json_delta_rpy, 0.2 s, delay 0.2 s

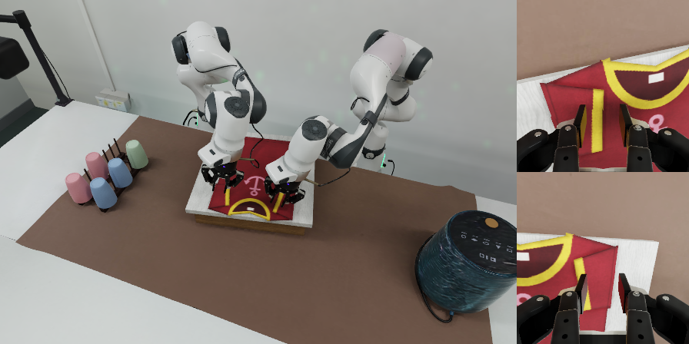R 601 -72 201, 7 -20 -98, 26 -94 21, 36. L 565 123 166, 1 -24 -97, 3 -97 24, 36. Camera 1245 288 1047, -65 -22 -73, -33 95 0

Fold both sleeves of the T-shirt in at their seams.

{"right": {"position": {"x": -12.2, "y": -47.2, "z": 6.4}, "rotation": {"roll": 1.7, "pitch": 0.5, "yaw": -0.1}}, "left": {"position": {"x": -16.5, "y": -44.5, "z": -2.8}, "rotation": {"roll": 2.6, "pitch": 0.3, "yaw": 1.3}}}
